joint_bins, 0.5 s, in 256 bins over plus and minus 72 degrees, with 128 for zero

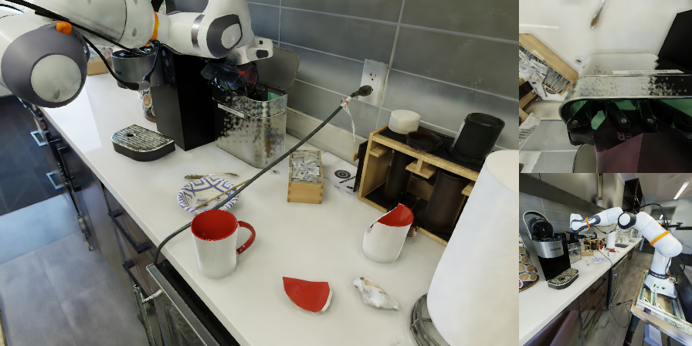R joints 5 51 12 -55 -13 123 12, 832 168 151, 27 3 -96, -8 100 1, 49. Camera 246 -586 547, 53 65 -54, 78 -62 1

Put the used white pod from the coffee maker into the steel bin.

129 136 127 136 128 128 127 25
